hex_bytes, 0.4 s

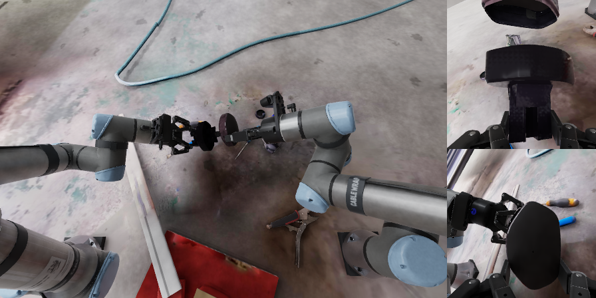R 32 554 278, -79 60 13, 58 67 46, 60. L -98 647 321, 83 55 15, 1 25 -97, 52. Camera 785, 0 92 39, 100 0 0

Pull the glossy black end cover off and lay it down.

B59B938814F75F7808C73800800800800800800DDC
